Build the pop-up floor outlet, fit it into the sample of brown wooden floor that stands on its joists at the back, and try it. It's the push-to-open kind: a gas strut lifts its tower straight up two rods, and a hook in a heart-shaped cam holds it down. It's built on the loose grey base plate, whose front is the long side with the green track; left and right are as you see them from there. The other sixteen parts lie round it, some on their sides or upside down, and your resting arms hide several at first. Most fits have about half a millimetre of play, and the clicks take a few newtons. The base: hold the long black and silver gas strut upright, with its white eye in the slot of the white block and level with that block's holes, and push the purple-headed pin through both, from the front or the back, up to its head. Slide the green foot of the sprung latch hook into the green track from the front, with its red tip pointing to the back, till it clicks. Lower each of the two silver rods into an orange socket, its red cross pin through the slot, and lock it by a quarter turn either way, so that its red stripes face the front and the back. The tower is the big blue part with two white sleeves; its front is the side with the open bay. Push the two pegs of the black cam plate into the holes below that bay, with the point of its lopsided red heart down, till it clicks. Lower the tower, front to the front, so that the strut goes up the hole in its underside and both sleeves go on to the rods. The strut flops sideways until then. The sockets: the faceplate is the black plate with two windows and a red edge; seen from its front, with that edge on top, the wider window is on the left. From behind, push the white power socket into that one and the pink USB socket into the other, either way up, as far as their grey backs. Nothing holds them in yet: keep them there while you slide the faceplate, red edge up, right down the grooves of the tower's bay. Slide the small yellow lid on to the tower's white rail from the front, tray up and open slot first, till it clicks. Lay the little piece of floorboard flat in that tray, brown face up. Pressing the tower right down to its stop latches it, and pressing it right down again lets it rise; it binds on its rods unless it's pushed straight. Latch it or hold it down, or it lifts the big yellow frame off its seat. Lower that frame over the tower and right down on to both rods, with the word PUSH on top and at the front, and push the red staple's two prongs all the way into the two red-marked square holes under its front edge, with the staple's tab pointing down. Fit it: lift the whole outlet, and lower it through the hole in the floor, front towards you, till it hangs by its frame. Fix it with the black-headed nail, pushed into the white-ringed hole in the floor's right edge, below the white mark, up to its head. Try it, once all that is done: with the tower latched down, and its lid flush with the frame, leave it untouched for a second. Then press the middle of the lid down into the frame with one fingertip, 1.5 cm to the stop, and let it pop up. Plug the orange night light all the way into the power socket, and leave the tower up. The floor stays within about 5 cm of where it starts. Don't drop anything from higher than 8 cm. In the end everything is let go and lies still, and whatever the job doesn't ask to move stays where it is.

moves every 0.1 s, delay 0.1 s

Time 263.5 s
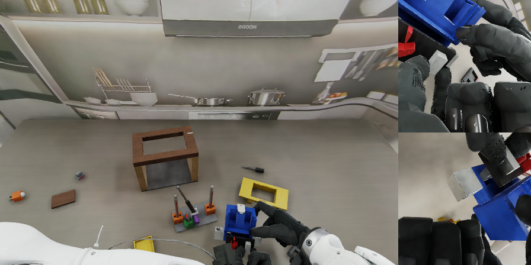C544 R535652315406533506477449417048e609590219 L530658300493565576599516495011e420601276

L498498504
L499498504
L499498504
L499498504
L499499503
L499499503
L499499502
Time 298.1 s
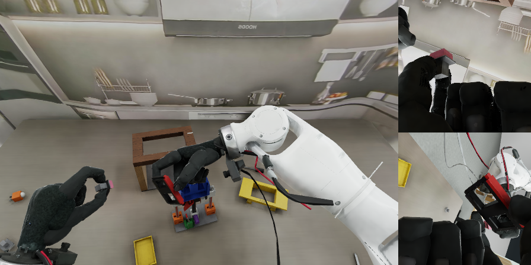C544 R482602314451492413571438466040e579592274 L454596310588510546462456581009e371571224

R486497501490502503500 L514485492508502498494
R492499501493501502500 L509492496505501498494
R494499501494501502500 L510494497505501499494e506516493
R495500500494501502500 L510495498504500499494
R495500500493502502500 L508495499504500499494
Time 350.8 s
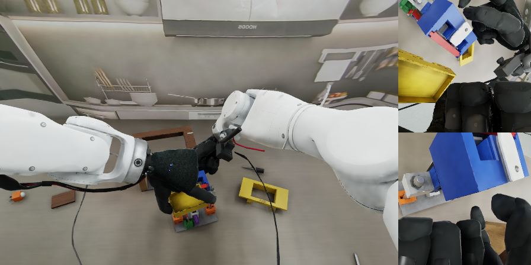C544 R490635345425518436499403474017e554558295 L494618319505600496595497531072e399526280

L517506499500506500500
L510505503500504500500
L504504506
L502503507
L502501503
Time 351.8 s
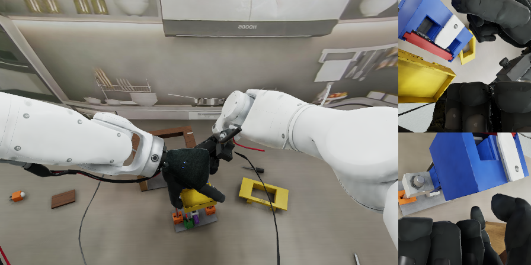C544 R490635345425518436499403474017e554558295 L498622324505600495597497525072e406529286

L502499500
L502499499
L502499499
L502498499
L502498499
L502499499
L501499499
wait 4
R501500499 L499500503502500500500
R502500498501501499500 L497501505503500500500
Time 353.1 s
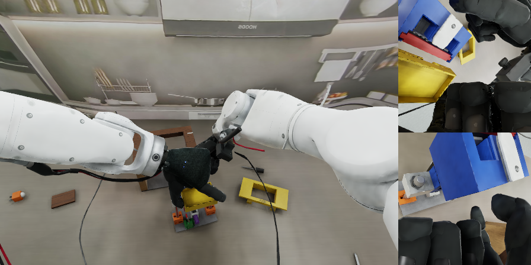C544 R490635345425518436499403474017e554558295 L498622324505600496597496524072e406530287

R502500499 L496501505503500500500
R503499498 L496503506
R503500497 L497505506
R503500498 L497506505
R502500499 L498505502
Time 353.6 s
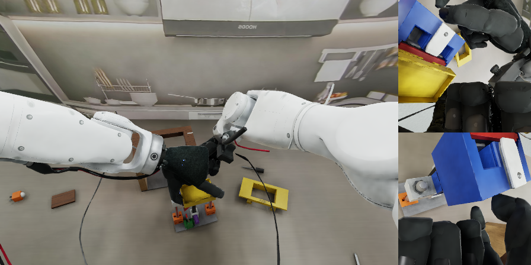C544 R491635344425519437498404473017e557557295 L497623326505600499597495523072e406530287

L499503501
L499502500
L499502500
L499502500
hold
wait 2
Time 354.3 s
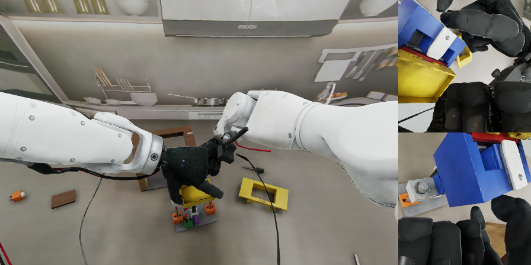C544 R491635344425519437498404473017e557556295 L497623327505600499597495524072e406530287

hold
L499500501
L499500503499500500500
L499500504
L499499505500500501500
L499499504501500501500
L499499505
L499498505502500500500
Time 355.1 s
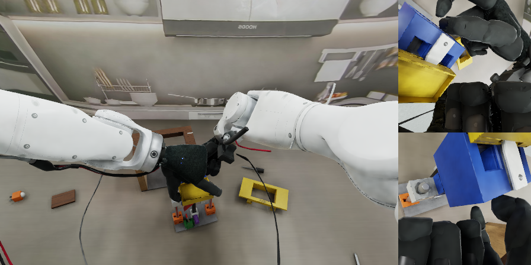C544 R492635344425519437498404473017e557556295 L496623329504600499597496524072e407530287

L499498505
L499498505502500500500e504494500
L499498506503500501500e505494500
L499498504
L499498503
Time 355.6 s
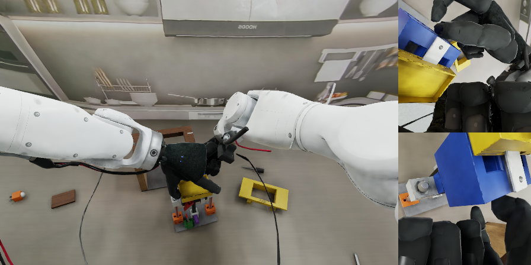C544 R492635344425519437498404473017e557556295 L496623330503600502597496523072e408529288

L499499502
L499499502
L499499502
L499499502
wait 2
L499499504
L498499506
L499499506
L499500506
L499501506
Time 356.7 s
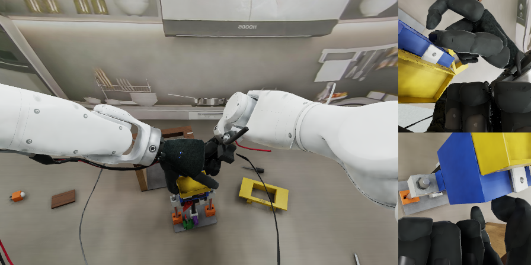C544 R492635344425519437498404473017e557556295 L494623333503600503597496524072e408529288

L500500506
L499500506
L499500507
L500500505
L500500503
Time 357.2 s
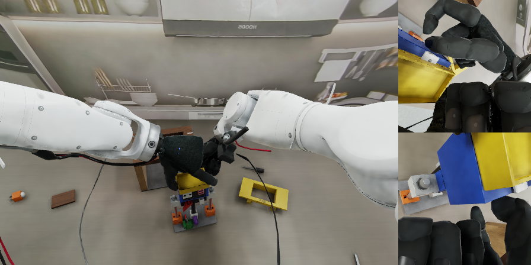C544 R492635344425519437498404473018e557556295 L494623336503600502597496523072e409530288

hold
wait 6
L500500502
L500500504
L499500504
L499500504
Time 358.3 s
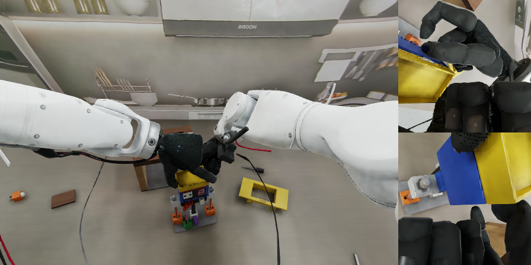C544 R492635344425519437498404473018e557556295 L494623337503600502597496523072e410530289

L499500505
L499500506
L499499505
L498499504
L498499504
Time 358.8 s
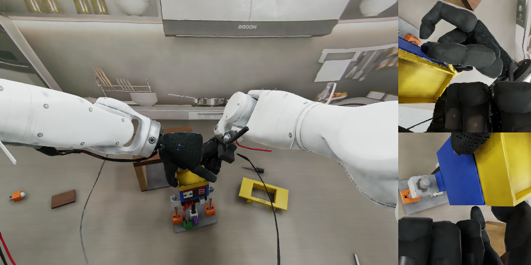C544 R492635344425520437498404473018e557556295 L494623338503600502597496523072e410531289

L498499504
L498499504
L498499504
L498499504
L499499503
L499499503
L499500503
L499500503
L499499503
L499499503
L499500503
L499500503
L499499501
L500499498
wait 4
L500500500500500499519
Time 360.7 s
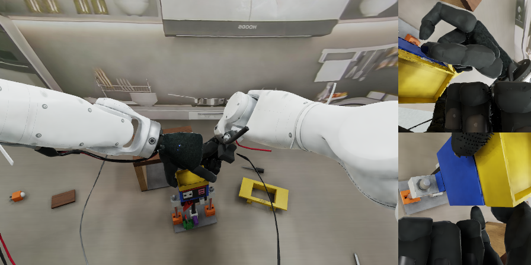C544 R492635344425519437498404473018e557556295 L494623338503600502597497523072e410530289

L500500500500500499519
L500500498499500500510
R500499502 L501501497
R500499502 L501501497
L501501498
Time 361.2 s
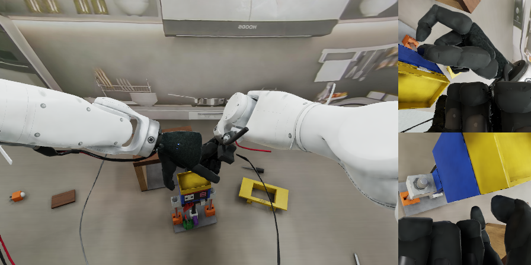C544 R491635344425519437498404473018e556556295 L493623338503600502597496524087e409530288

L501501498
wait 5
R500491505496502499500 L501493495
R499483510492504500500 L502485491
R499488509496503500500 L502484494
R500498504 L501488497
L500492498501500500500
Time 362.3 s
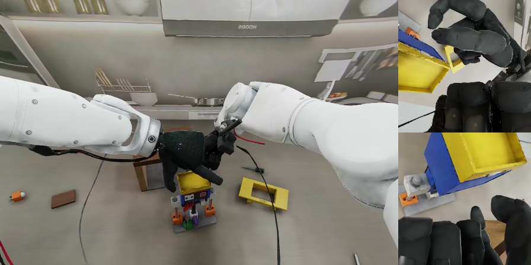C544 R491631347423516439496402479018e553557295 L495618334503600502597496523087e408527287

L499492498
L499492498
L500492499
L500495500
L499497501
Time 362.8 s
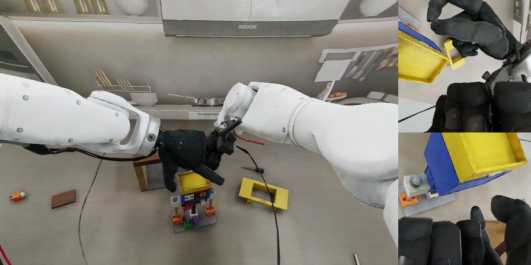C544 R491631346423516438496402479018e554557295 L495616333503600502597496523087e407526285

L498499502
L498499502
L498499502
L499499502
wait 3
R507496500503500503500 L487496493500495499473
R514493501505500505500 L475492486499490498473
R518490502506500505500 L470490482498488497491
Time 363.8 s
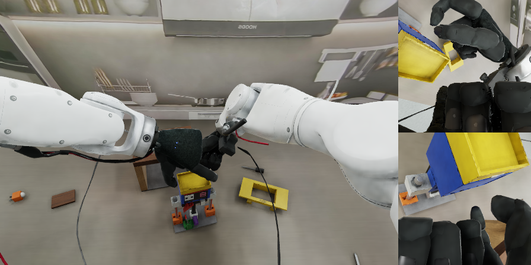C544 R494630347422516439500403476018e558555295 L490614331504600502595495530059e402525281

R516490501506499505500 L469490483498487497500
R516489501506499506500 L468491483498487497500
R516490502506499506500 L469491484498487497500
R516490501506499505500 L468496489498488497500
R516491501506500505500 L466501493499488496500
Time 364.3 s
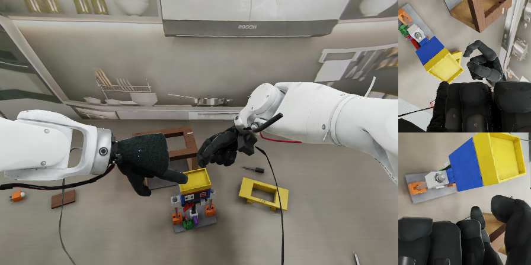C544 R502625347422515439509407465018e570551292 L474611323508600500586493551059e386526265

R516490501506500505500 L464505494499488497500
R510494501504500503500 L477503496499492498500
R509493501504499503500 L478503498499492498500
R513492501505499505500 L470506497499491498500
R517491503506500505500e520502491 L465508497498489497500
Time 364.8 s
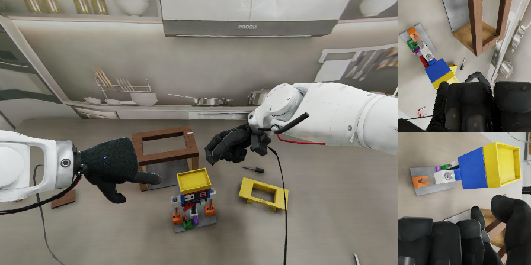C544 R509622348421515440517411457018e577549290 L458614321512599500576491565059e375534251

R511494501504500503500 L478504499499492497500
R502496500 L482504500500493497500
L477507500500493498500
L474508501499492498500
L474505505500492497500e500489490
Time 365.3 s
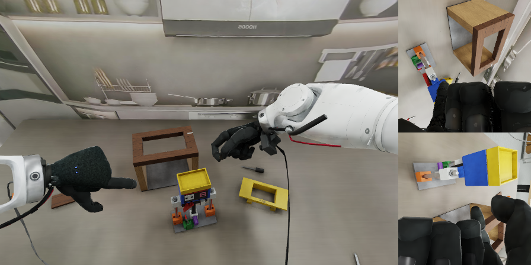C544 R512620348421515441519413454018e581549288 L445618320516599500564490576059e370542237

L470505506501491498500
L463511504499491500500
L462514501498491500500
L474510502499493500500
L475511502499494500500
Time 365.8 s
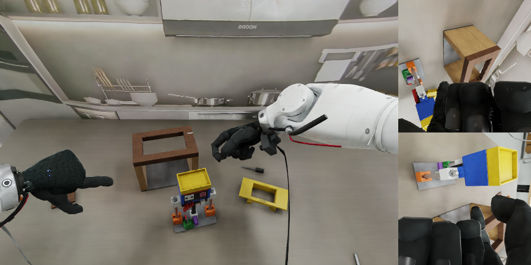C544 R512620348421515441519413454018e581550288 L431623322519598501553489584059e371536235

L471512503499492498500
L464515503498490499500
L475511501499494500500
L476511503499494499500
L471514505499491498500
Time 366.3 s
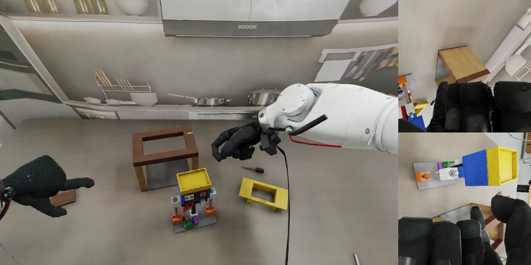C544 R512620348421515441519413454018e581550288 L418628324521598502542489590059e371536235

L467518505498490499500
L478514502498494499500
L479513503499493498500
L473516504499491498500
L468520504498490498500
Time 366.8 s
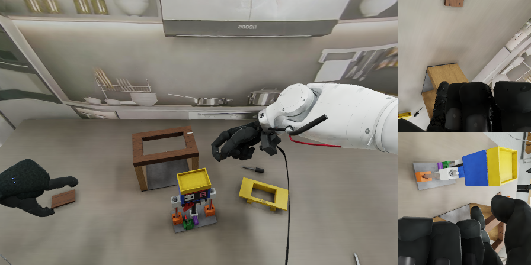C544 R512620348421515441519413454018e581550288 L404635327524597504527489596059e370541235

L478514503498493499500
L480515504498492498500
L476518508499489497500
L471522509499488497500
L482514506499492498500
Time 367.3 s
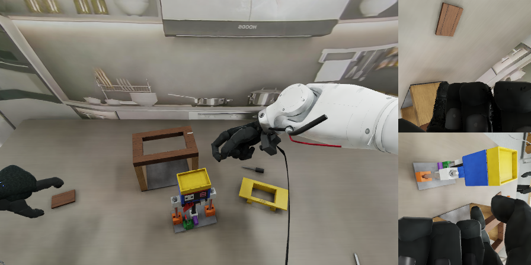C544 R512620348421515441519413454018e581550288 L392644330526596506510491599059e369550233

L484515508498491498500
L480520512498488497500
L479521514499488497500
L487522518499487497500
L494521521499486497500
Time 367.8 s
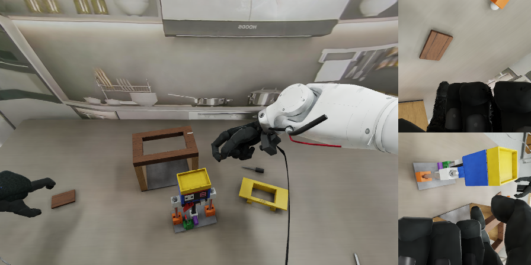C544 R512620348421515441519413454018e581550288 L382654335528596507490495599059e370564232

L500518520500488496500
L501508513501494498500
L501506511501495499500
L500509511500494499500
L502510510499494498500
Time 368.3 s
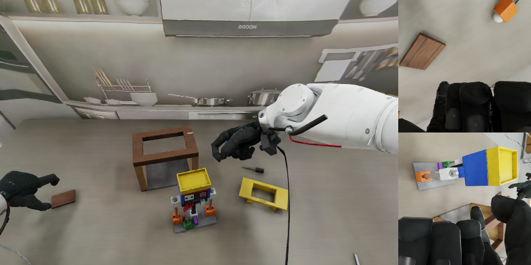C544 R512620348421515441519413454018e581550288 L382660342530595511475496597059e374577233

L502508508500495499500
L501506507500496499500
L501507505499497499500
L501506505500497499500
L501506505500497499500
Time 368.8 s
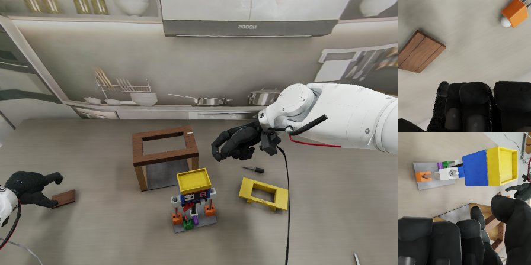C544 R512620348421515441519413454018e581550288 L383664346531594513468497595059e376583235

L501506505499497500500
L500504504
L500501502
hold
hold
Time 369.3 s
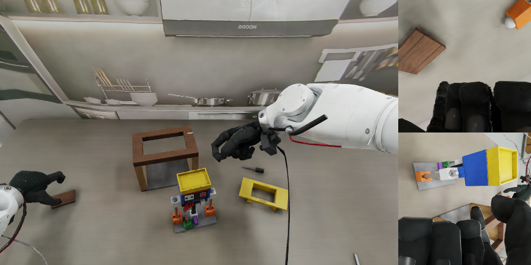C544 R512620348421515441519413454018e581550288 L383665347531594513465498594059e378586236

hold
L501508498
L501514497499500499500
L502512497
L501508499
L501508500
L501509499
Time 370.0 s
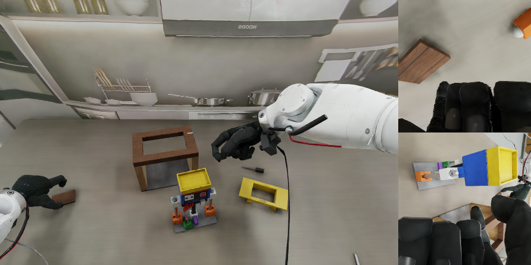C544 R512620348421515441519413454018e581550288 L383670346532594512465499594059e379588236

L500508499499500500500
L500505500
L500505500
L500507500
L500508499
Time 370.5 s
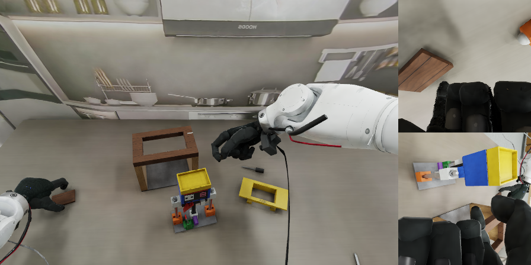C544 R512620348421515441519413454018e581550288 L383674346532594512465500594059e380590237

L501504500
hold
hold
hold
L500501499500500500475
L500501499500500500475
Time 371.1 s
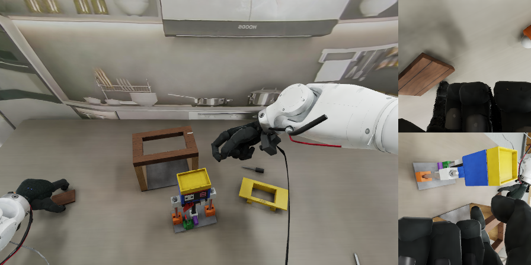C544 R512620348421515441519413454018e581550288 L383674347532594512466500594047e381591238

L499502498499500500490
L498501498499500500495
L498501498499499500495
L499501498499499500495
L499501498500500500505
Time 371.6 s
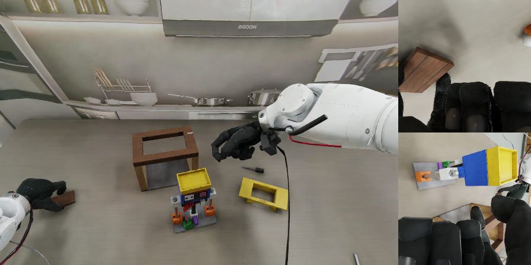C544 R512620348421515441519413454018e581550288 L383674346532594512465500594042e381591237

L498501498
L498501498
L499501498
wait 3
L500493499
L500486499
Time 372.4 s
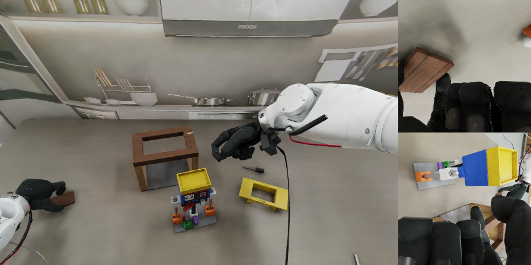C544 R512620348421515441519413454018e581550288 L383674345532594511465501594042e380590237

L500479502
L500476505
L500484504
L501492504
L501496503
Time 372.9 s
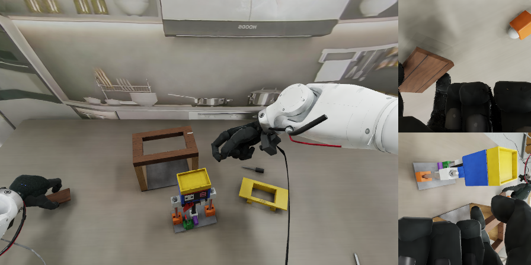C544 R512620348421515441519413454018e581550288 L383668345532594511465501594042e378586235

L502495504
L502495504
L501495504
L500496503
L500497503
L501498502
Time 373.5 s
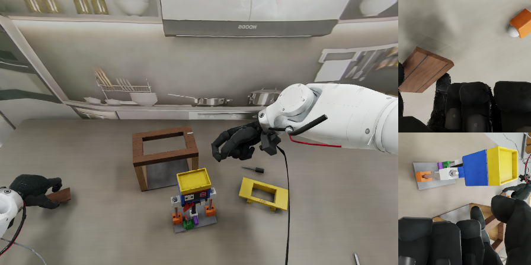C544 R512620348421515441519413454018e581550288 L383667345532594511465500594042e377585235

hold
hold
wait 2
L513486486500501501500
L525472472499502503500
L536470468498504504500
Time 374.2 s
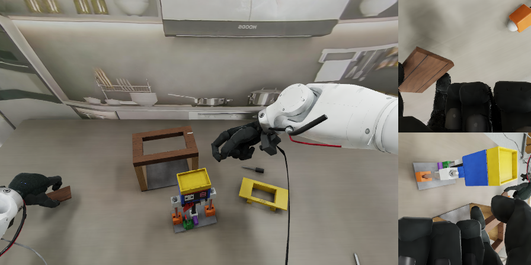C544 R512620348421515441519413454018e581550288 L387660342531594513465499594042e375580233

L541472471498505503500
L546473476498505502500
L547473481499504503500
L543477486499503502500
L537480490
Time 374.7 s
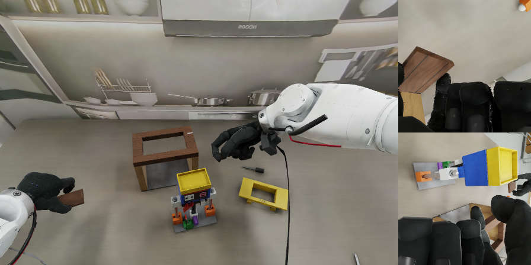C544 R512620348421515441519413454018e581550288 L409646331527596509470499595042e370566231

L532481493500502501500
L521487496
L523489496
L528487494499501501500
L535482494
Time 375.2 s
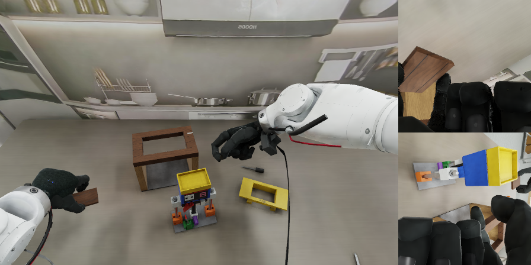C544 R512620348421515441519413454018e581550288 L422639328524597508472499596042e370567232

L523487497
L524488497501502499500
L528487495
L535483494500502500500
L524488497
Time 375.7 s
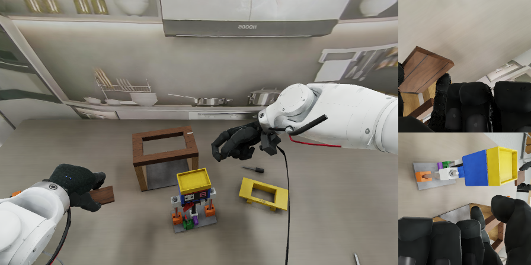C544 R512620348421515441519413454018e581550288 L434632326523597508474499596042e373575234

L525487498
L529486497500501501500
L538482497
L527488498
L526488499500502499500
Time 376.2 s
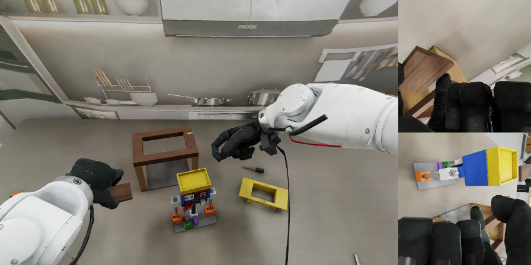C544 R512620348421515441519413454018e581550288 L448625325523597508475498597042e380587241

L529486497
L537481497500503500500
L526487499
L518492501
L513495500
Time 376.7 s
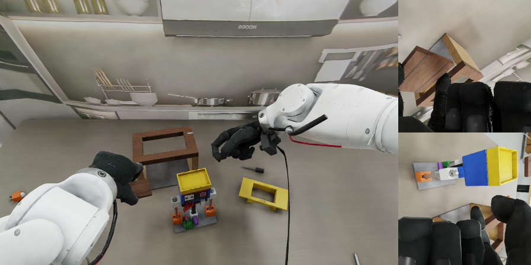C544 R512620348421515441519413454018e581550288 L459619324522597507477498597042e386594249

L515495499
L514494499500501501500
L515494499
L515494500
L515495500
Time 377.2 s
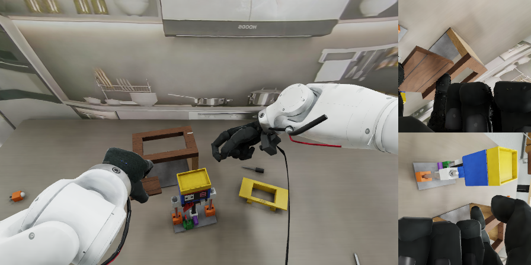C544 R512620348421515441519413454018e581550288 L465616324521597507477498597042e393597255

L514495500e510501515
L520492500500502501500e516502520
L525489502
L529488502500502501500
L529488501
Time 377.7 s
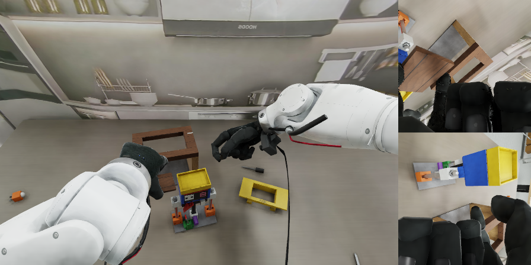C544 R512620348421515441519413454018e581550288 L475612324520598507480497598042e405603260

L530493507499501501500e603566463
L532507505494500498500e581539476
L530507507495501498500
L521500509498502501500
L514499507
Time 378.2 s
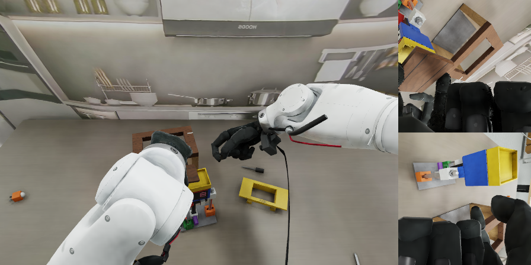C544 R512620348421515441519413454018e581550288 L487609329517598505483498598041e433617255

L509504505e519505492
L507508503e519508484
L507512500
L504510500
L503508501
